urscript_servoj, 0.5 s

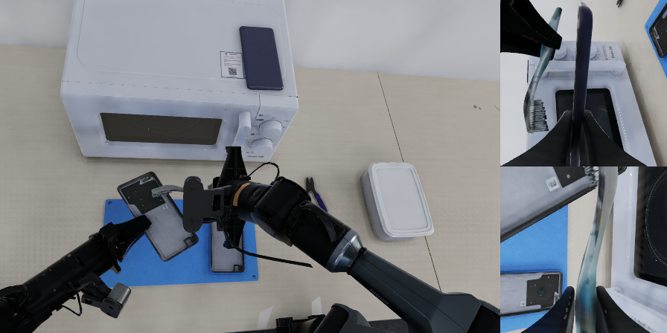R joints 44 73 -52 -10 44 -45, 248 -106 214, 42 25 -87, 90 -1 43, 14. L joints -62 86 -11 -13 -61 95, 198 18 197, 62 -76 -18, -9 16 -98, 6. Camera -5 -10 867, 41 -22 -88, -8 -98 21
servoj([0.7616, 1.2702, -0.9144, -0.1679, 0.7701, -0.7840]) # right
rq_move(219) # right
servoj([-1.0902, 1.5065, -0.1979, -0.2268, -1.0601, 1.6623]) # left
rq_move(240) # left

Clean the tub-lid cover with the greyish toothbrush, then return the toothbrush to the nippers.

servoj([0.6909, 1.4563, -0.9378, -0.1047, 0.5843, -0.8015]) # right
rq_move(255) # right
rq_move(255) # left
